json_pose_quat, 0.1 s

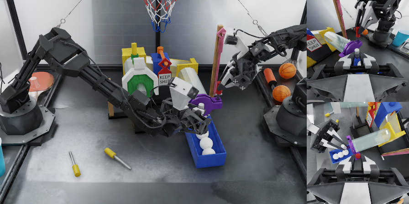R 7 -189 186, 13 63 -76, 98 -20 0, 19. L -54 -125 134, 72 -63 -30, -66 -75 -2, 17. Camera -830 7 729, 81 1 -59, 1 -100 0
{"right": {"position": [0.007, -0.189, 0.186], "rotation": [0.217, -0.727, -0.595, -0.265], "gripper": 0.019}, "left": {"position": [-0.054, -0.125, 0.134], "rotation": [0.200, 0.752, -0.292, 0.556], "gripper": 0.017}}

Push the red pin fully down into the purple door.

{"right": {"gripper": 0.000}, "left": {"position": [-0.052, -0.127, 0.134], "rotation": [0.205, 0.757, -0.289, 0.549], "gripper": 0.000}}
